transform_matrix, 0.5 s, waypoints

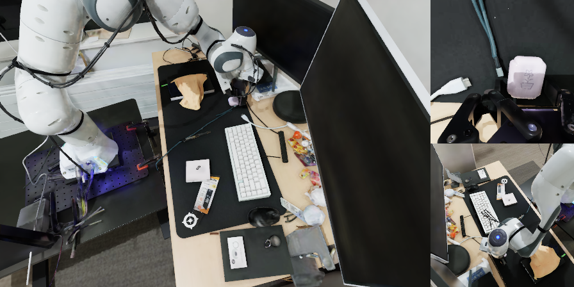R 646 6 14, 0 0 -100, 19 98 0, 69. Camera 260 -569 766, 21 46 -86, 90 -43 -1
matrix: -0.982 0.190 -0.002 0.646 0.190 0.982 -0.002 0.006 0.001 -0.002 -1.000 0.014; gripper: 0.069

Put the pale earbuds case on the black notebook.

matrix: -0.982 0.190 -0.001 0.646 0.190 0.982 -0.002 0.006 0.001 -0.002 -1.000 0.014; gripper: 0.024
